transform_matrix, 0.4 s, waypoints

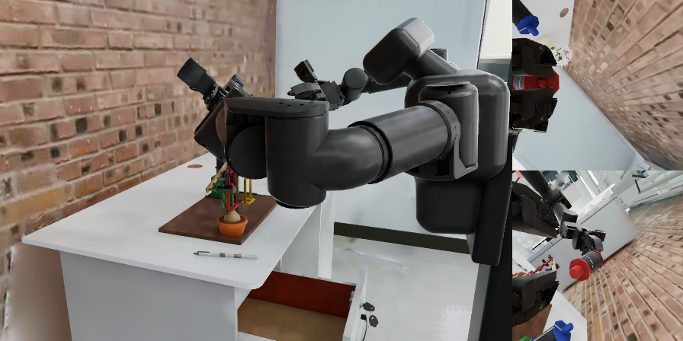R 406 -200 303, 36 93 4, 76 -26 -60, 49. L 502 -27 337, 42 -90 10, -62 -21 75, 16. Camera 55 958 423, 34 -90 -27, -94 -35 0
right matrix: 0.548 0.756 0.357 0.406 -0.244 -0.263 0.933 -0.200 0.800 -0.599 0.041 0.303; gripper: 0.049
left matrix: 0.657 -0.624 0.424 0.502 0.379 -0.213 -0.901 -0.027 0.652 0.752 0.096 0.337; gripper: 0.016

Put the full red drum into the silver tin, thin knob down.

right matrix: 0.571 0.734 0.368 0.418 -0.337 -0.198 0.920 -0.191 0.748 -0.650 0.134 0.316; gripper: 0.050
left matrix: 0.674 -0.573 0.466 0.493 0.465 -0.161 -0.870 -0.027 0.574 0.803 0.158 0.347; gripper: 0.000
